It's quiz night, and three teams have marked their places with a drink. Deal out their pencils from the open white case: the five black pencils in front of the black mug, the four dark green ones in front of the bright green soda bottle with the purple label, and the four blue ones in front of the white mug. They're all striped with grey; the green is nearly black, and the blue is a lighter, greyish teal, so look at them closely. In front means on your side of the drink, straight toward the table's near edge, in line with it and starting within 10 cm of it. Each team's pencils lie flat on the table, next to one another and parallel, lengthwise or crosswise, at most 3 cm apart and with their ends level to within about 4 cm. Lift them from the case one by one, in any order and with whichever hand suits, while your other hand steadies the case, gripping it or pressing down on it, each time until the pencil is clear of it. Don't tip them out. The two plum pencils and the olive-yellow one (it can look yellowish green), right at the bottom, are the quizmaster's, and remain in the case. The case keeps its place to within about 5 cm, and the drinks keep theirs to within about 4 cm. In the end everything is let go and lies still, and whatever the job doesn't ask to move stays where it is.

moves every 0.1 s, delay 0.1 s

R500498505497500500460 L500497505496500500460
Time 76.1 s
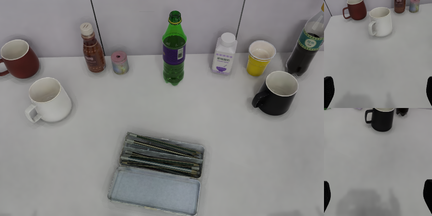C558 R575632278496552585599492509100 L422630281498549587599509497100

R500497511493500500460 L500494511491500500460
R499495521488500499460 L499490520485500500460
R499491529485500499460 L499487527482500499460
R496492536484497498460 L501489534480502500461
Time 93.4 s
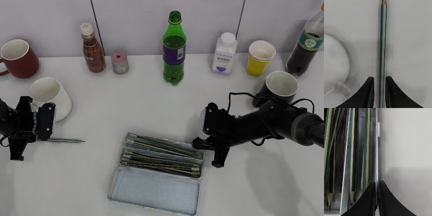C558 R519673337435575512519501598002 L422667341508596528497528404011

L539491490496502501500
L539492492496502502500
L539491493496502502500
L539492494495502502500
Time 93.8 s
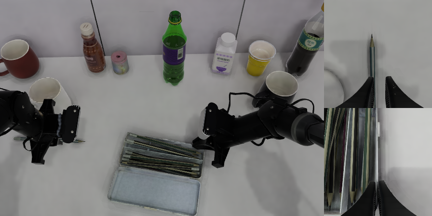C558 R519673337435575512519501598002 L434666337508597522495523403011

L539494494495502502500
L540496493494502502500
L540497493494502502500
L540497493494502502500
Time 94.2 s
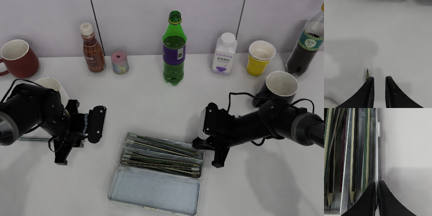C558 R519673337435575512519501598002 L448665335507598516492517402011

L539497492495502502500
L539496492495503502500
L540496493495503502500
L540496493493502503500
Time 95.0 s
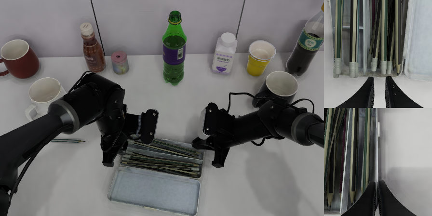C558 R519673337435575512519501598002 L474666330503600500485501401011

L520498496
L518498497
L514497498500500499500
L510500499
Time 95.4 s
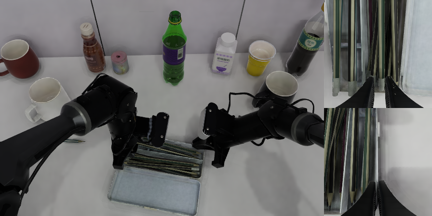C558 R519673337435575512519501598002 L479667329503600500484500401011

L507502499
L507503500500500500500
L507504500
L506504500
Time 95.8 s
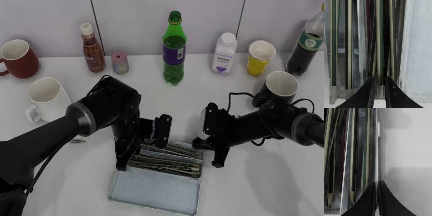C558 R519673337435575512519501598002 L480669328502600498484499401011

L505501500
L505499500
L504499500
L503499499
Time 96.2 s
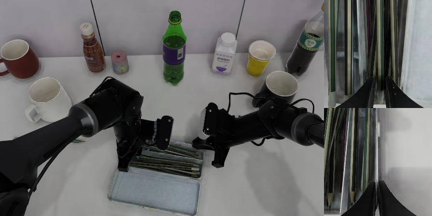C558 R519673337435575512519501598002 L481670328503600498484499401011

L503498499
L503498499
L502498500
L501499500
hold
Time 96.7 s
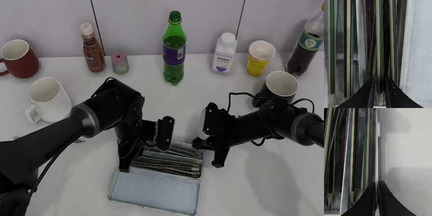C558 R519673337435575512519501598002 L481670328503600498484499401011

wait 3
L500500501499500499500
L500501500
L500503500
L499505501
L499506501
L498507500
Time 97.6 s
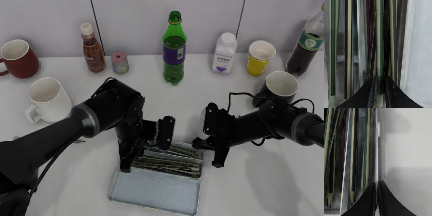C558 R519673337435575512519501598002 L482670328504600498484499401011

L498506500
L497505499
L497504499
L497504499
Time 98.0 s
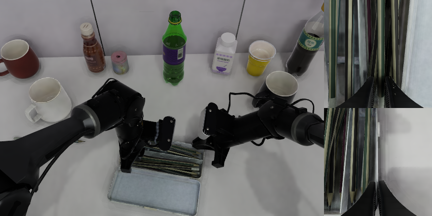C558 R519673337435575512519501598002 L482671328504600499484499401011

L497504499
L498503500
L499502500
hold
hold
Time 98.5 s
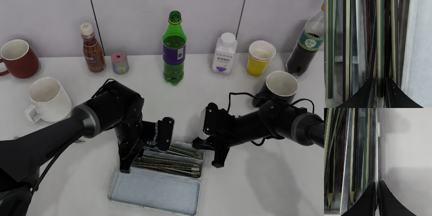C558 R519673337435575512519501598002 L481671328504600498484498401011

hold
L500500500500500500495
L500500500500500500495
L500500500500500500495
L500500500500500500495
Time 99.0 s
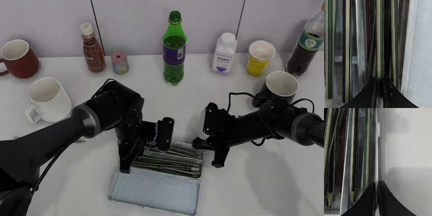C558 R519673337435575512519501598002 L481671328504600498484498401006

L500500500500500500495
L500500500500500500506
hold
L500498500
L500497500
L498494500
L498491501
L494488502
L491485502
L489482503502500499500
L488481503
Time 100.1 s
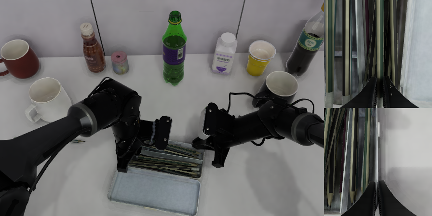C558 R519673337435575512519501598002 L480670328503600497484498401006

L491485502
L494490500
L498494498
L499494498
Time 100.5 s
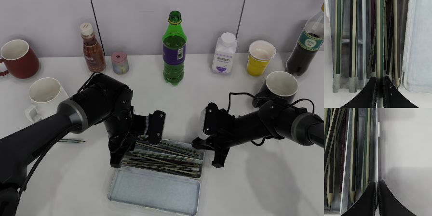C558 R519673337435575512519501598002 L477667329504600499485499401006

L499494498
L499496499
L500498499
hold
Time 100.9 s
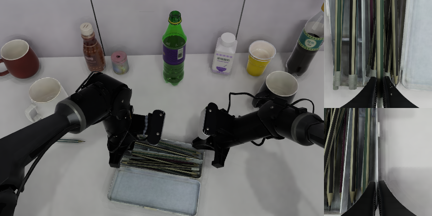C558 R519673337435575512519501598002 L477666329504600499485499401006

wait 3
L502498510503500500500
L503496520506499499500
L505495533508498499500
L505497543508497499500
L504501548507497500500
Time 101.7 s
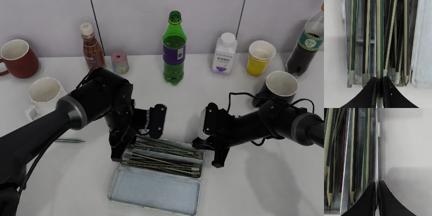C558 R519673337435575512519501598002 L478664334506600504485504401006

L503504549507496500500
L506506547507496500500
L508507546508496500500
L513508544509495500500
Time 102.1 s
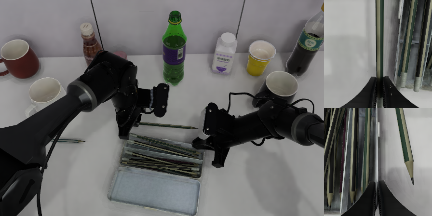C558 R519673337435575512519501598002 L481665350507599512488513401006

L515509543509494500500
L516510540509494500500
L516511534508494500500
L514510526507495500500
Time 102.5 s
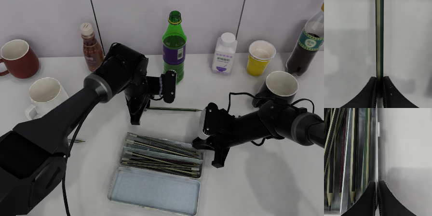C558 R519673337435575512519501598002 L485668362506598521494521402006

L510512518505497500500
L507514513503498500500
L506514511
L505512510
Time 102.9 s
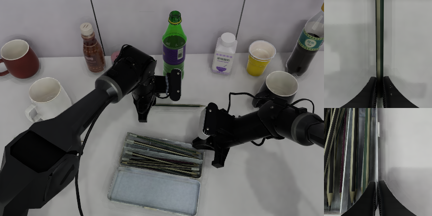C558 R519673337435575512519501598002 L488672367504597523496524403006

L504510509
L504507508503499499500
L503507508502499499500
L503508507
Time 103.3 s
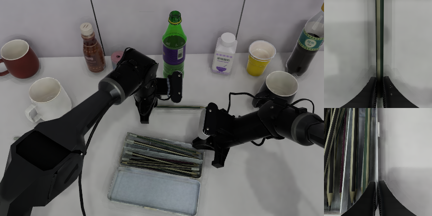C558 R519673337435575512519501598002 L488675368504597524496524403006

L502510506500499500500
L502508506
L501504506
L500502505
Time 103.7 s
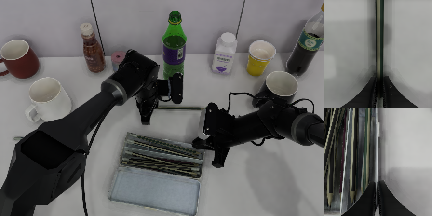C558 R519673337435575512519501598002 L489677368504597523496523403006

L500501504501499500514
L500502504501499500505
L500502504
L500502503
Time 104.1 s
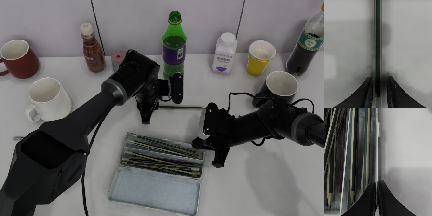C558 R519673337435575512519501598002 L489677368504597523496523403014

L500501503
L500500502
hold
hold
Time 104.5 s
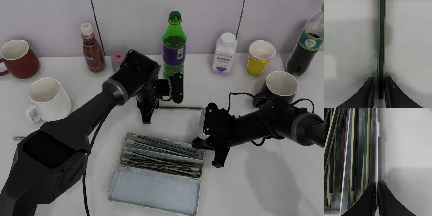C558 R519673337435575512519501598002 L489678369504597523497524403011

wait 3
L499492498501500499500
L499483496503500498500
L498471495503500498500
L499461494503501498500
L498465482501503501500
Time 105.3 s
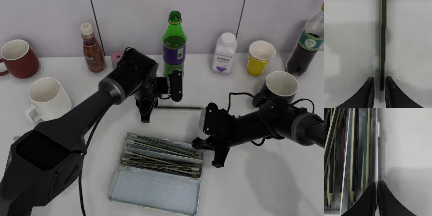C558 R519673337435575512519501598002 L489673369505596526498526403011

L497472470499506505500
L496484460497508508500
L496493455496509509500
L495497455495509509500
